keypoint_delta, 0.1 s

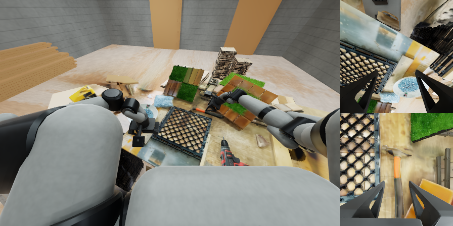R 292 523 559, -40 86 32, 47 -11 88, 59. L -117 449 278, 0 100 0, -100 0 2, 89. Base. Camera 597, 0 72 69, 100 0 0

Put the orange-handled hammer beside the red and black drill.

R497509505502500504498501496 B500500500
